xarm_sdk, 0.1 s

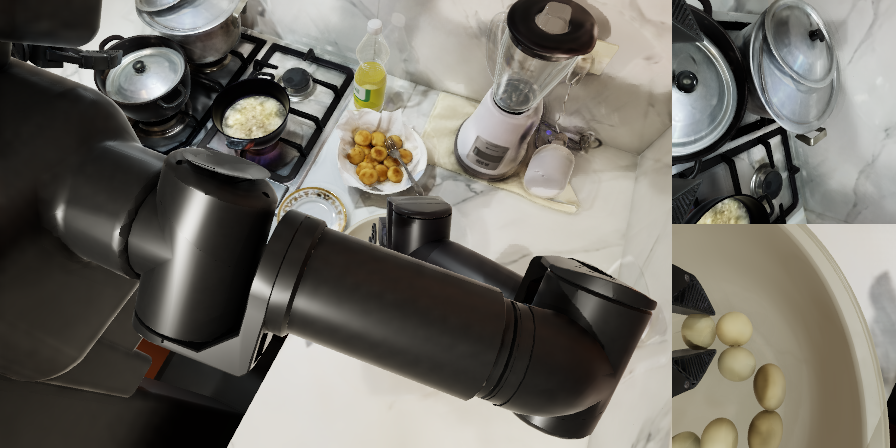R 165 -372 20, -22 -10 -97, 87 42 -24, 28. L 373 342 252, 79 -19 -58, -25 -97 -2, 103. Camera -80 -374 870, 40 19 -90, 42 -91 -1
right.set_servo_cartesian([165.0, -371.7, 20.3, -166.0, -0.1, 115.8])
right.set_gripper_position(232)
left.set_servo_cartesian([373.1, 341.9, 251.7, -178.1, -54.3, -16.0])
left.set_gripper_position(850)

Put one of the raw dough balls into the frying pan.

right.set_servo_cartesian([166.5, -370.2, 26.6, -165.9, -0.2, 115.8])
right.set_gripper_position(219)
